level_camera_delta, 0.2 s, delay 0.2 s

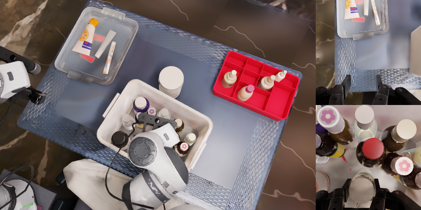R -10 1009 127, 8 98 18, 96 -3 -27, 44. L -372 821 258, 12 97 21, 90 -1 -45, 48. Camera 1113, 0 97 26, 100 0 0

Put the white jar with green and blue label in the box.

R521500490501499502460 L500500500500500500501
